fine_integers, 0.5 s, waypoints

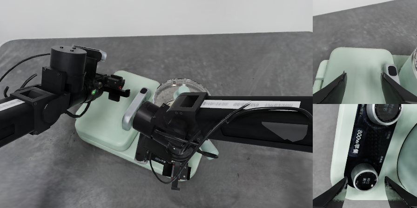R 225 -49 83, 23 -8 -97, 95 -20 25, 46. L 396 112 186, 74 -40 -55, -43 -90 8, 42. Camera -40 17 629, 62 -2 -78, -3 -100 0
22486,-4933,8253,22758,18381,1994,4625,39584,11168,18582,24892,-5126,13171,4176

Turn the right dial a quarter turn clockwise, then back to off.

22548,-4821,7426,22738,18549,1892,2472,39599,11167,18607,24862,-5123,13164,4170
